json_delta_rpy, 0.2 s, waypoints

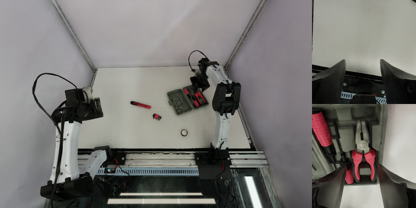R 450 -281 60, 18 5 -98, 28 -96 0, 55. L 196 345 208, 55 12 -82, 21 -98 0, 60. Camera -120 2 851, 51 2 -86, 0 -100 -3

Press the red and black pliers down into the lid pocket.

{"right": {"position": {"x": 12.6, "y": 5.1, "z": 11.2}, "rotation": {"roll": -0.4, "pitch": 2.5, "yaw": 2.2}, "grip": 0.62}, "left": {"position": {"x": 0.0, "y": 0.2, "z": 0.2}, "rotation": {"roll": 0.0, "pitch": 0.0, "yaw": 0.1}}}
